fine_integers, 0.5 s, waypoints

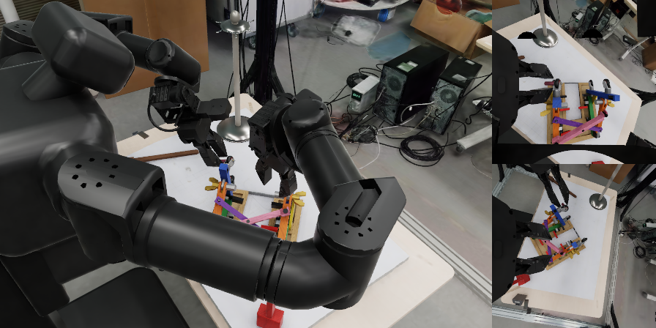R 383 -110 254, 16 20 -97, 24 -96 -15, 42. L 369 114 171, 41 -8 -91, -71 -66 -26, 26. Camera -52 -630 977, 40 59 -70, 83 -56 0
38345,-10950,25439,-29310,-3358,-2754,4249,36877,11449,17091,-26995,12489,-6326,2596

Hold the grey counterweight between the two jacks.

40598,-14803,27414,-29297,-3468,-2836,9347,34902,11869,21177,-27074,12464,-6285,2661
